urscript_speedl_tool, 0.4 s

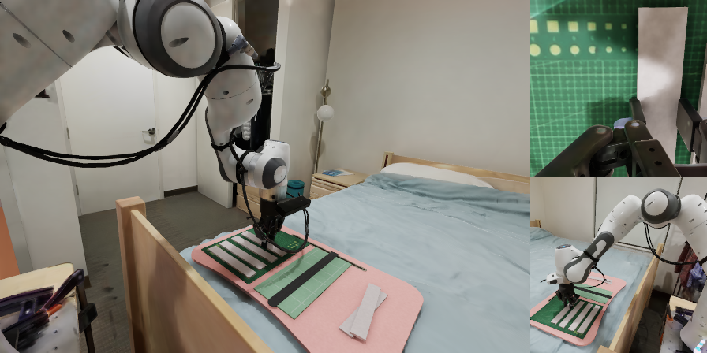R 37 420 708, -1 100 0, -67 -1 -74, 30. Camera 458, 2 26 97, 100 -7 0

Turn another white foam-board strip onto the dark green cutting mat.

speedl(in_tool([0.000, 0.000, 0.001, 0.01, 0.00, 0.00]), a=5)
rq_move(255)
